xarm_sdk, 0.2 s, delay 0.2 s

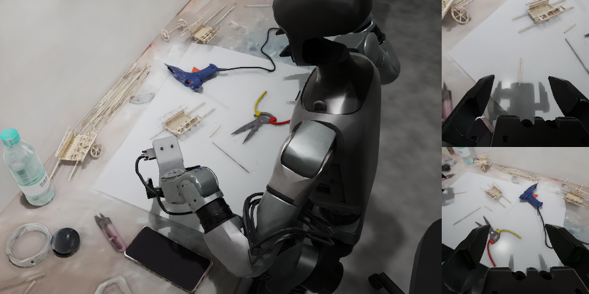R 176 -268 184, 73 36 -58, 42 -91 -3, 82. L 269 132 68, 43 -54 -72, -76 -65 4, 82. Camera -66 621 847, 27 -60 -76, -91 -42 1
right.set_servo_cartesian([176.0, -268.5, 184.1, -177.0, -54.2, 22.7])
right.set_gripper_position(850)
left.set_servo_cartesian([269.4, 132.5, 67.8, 176.8, -44.0, -46.9])
left.set_gripper_position(850)

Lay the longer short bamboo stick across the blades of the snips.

left.set_servo_cartesian([271.1, 120.4, 54.1, 179.7, -41.1, -51.4])
